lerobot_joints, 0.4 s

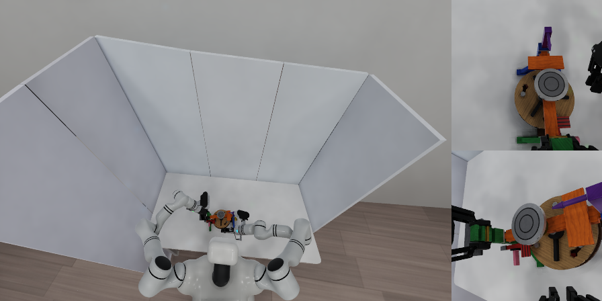R joints 42 80 -156 -106 -127 -27 259, 260 0 107, 16 62 -77, 1 -78 -63, 17. L joints -45 -90 107 83 107 86 -135, 347 109 163, 2 -37 -93, -100 -6 0, 30. Camera -51 -41 1334, 63 2 -77, 2 -100 -2
{"right_j1.pos": 42.4, "right_j2.pos": 80.2, "right_j3.pos": -156.1, "right_j4.pos": -105.7, "right_j5.pos": -127.0, "right_j6.pos": -27.0, "right_j7.pos": 259.5, "right_grip.pos": 28, "left_j1.pos": -45.2, "left_j2.pos": -89.7, "left_j3.pos": 106.6, "left_j4.pos": 83.5, "left_j5.pos": 107.2, "left_j6.pos": 86.4, "left_j7.pos": -135.4, "left_grip.pos": 49}

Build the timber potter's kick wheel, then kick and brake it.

{"right_j1.pos": 42.4, "right_j2.pos": 80.2, "right_j3.pos": -156.1, "right_j4.pos": -105.7, "right_j5.pos": -127.0, "right_j6.pos": -27.0, "right_j7.pos": 259.5, "right_grip.pos": 27, "left_j1.pos": -38.7, "left_j2.pos": -89.4, "left_j3.pos": 103.1, "left_j4.pos": 82.3, "left_j5.pos": 103.0, "left_j6.pos": 82.9, "left_j7.pos": -127.2, "left_grip.pos": 0}
